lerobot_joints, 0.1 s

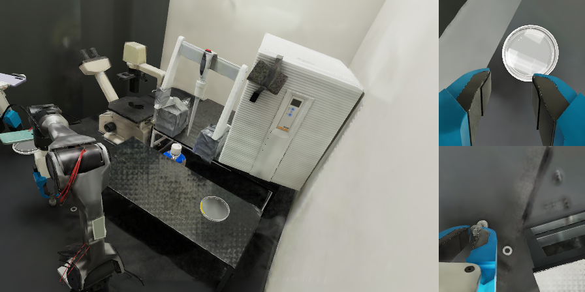R joints 68 95 -77 -1 62 136, 153 54 62, 7 14 -99, 91 -42 0, 16. L joints 22 67 -64 3 69 132, 250 382 97, 27 13 -95, 39 -92 -1, 45. Camera -242 -525 782, 82 19 -54, 38 -88 27
{"right_j1.pos": 67.8, "right_j2.pos": 94.8, "right_j3.pos": -77.5, "right_j4.pos": -1.1, "right_j5.pos": 62.0, "right_j6.pos": 135.9, "right_grip.pos": 10, "left_j1.pos": 22.5, "left_j2.pos": 67.1, "left_j3.pos": -63.6, "left_j4.pos": 3.3, "left_j5.pos": 69.1, "left_j6.pos": 132.4, "left_grip.pos": 28}

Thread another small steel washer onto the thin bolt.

{"right_j1.pos": 67.8, "right_j2.pos": 94.8, "right_j3.pos": -77.5, "right_j4.pos": -1.1, "right_j5.pos": 62.0, "right_j6.pos": 136.0, "right_grip.pos": 1, "left_j1.pos": 22.5, "left_j2.pos": 67.1, "left_j3.pos": -63.6, "left_j4.pos": 3.3, "left_j5.pos": 69.1, "left_j6.pos": 132.4, "left_grip.pos": 28}
